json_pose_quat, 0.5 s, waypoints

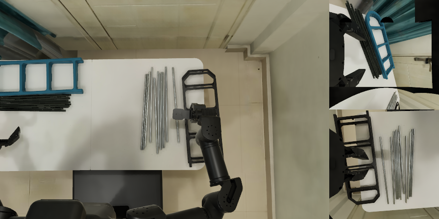R 415 -451 89, 7 7 -100, 100 -5 6, 40. L 378 455 121, 76 -29 -59, -38 -92 -3, 108. Camera 319 -307 1434, 9 0 -100, -1 -100 0
{"right": {"position": [0.415, -0.451, 0.089], "rotation": [0.003, -0.723, -0.689, -0.049], "gripper": 0.040}, "left": {"position": [0.378, 0.455, 0.121], "rotation": [0.077, 0.872, -0.178, 0.449], "gripper": 0.108}}

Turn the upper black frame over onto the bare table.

{"right": {"position": [0.421, -0.462, 0.085], "rotation": [-0.002, -0.683, -0.730, -0.001], "gripper": 0.034}}
